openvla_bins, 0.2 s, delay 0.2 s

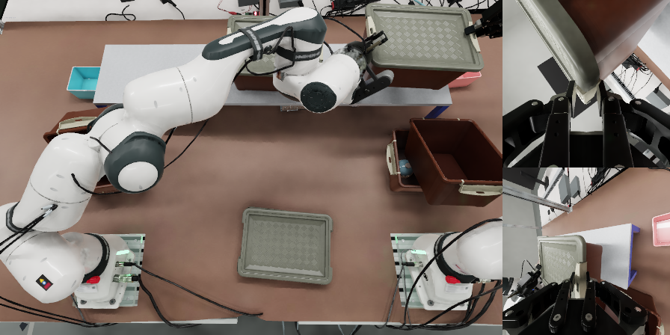R 608 -372 828, -71 23 67, 71 26 66, 27. L 322 -343 810, 54 -59 60, -58 26 77, 26. Camera 1036, -3 -32 -95

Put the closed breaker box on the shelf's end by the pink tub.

128 128 129 128 128 128 1 128 128 129 128 128 128 0
